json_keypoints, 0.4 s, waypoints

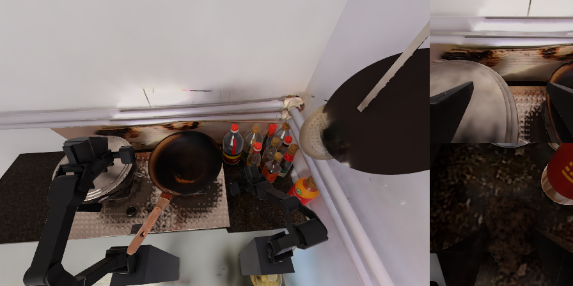R 327 -230 21, 52 14 -84, 25 -97 0, 49. L 357 307 357, 87 0 -49, 0 -100 0, 86. Camera -60 -62 885, 62 -3 -79, -6 -100 -2
{"right": {"points": [265.1, -246.4, 122.2, 318.8, -196.3, 21.1, 336.1, -263.4, 20.8]}, "left": {"points": [251.9, 306.7, 416.1, 356.5, 253.8, 357.3, 356.6, 359.8, 357.7]}}

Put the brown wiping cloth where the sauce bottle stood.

{"right": {"points": [264.7, -246.1, 122.2, 316.2, -188.3, 21.1, 337.6, -270.8, 20.8]}, "left": {"points": [251.9, 306.7, 416.0, 356.6, 253.9, 357.2, 356.7, 359.8, 357.6]}}
